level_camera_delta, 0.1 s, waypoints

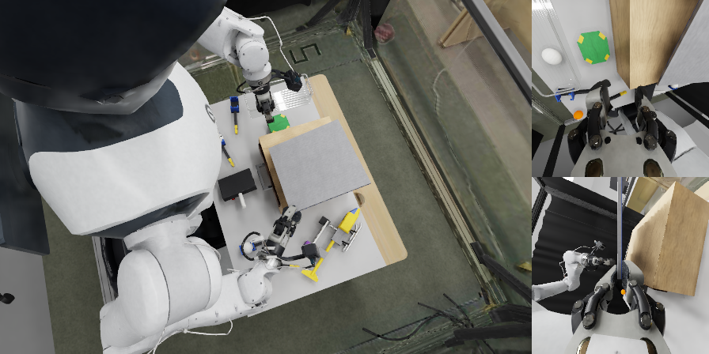R 80 855 139, 46 1 89, 29 94 -17, 7. L 7 882 454, 19 94 -29, 22 -33 -92, 42. Camera 1072, 0 96 27, 100 0 0

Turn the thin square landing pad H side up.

R501451499484500468493 L501500499500500500499
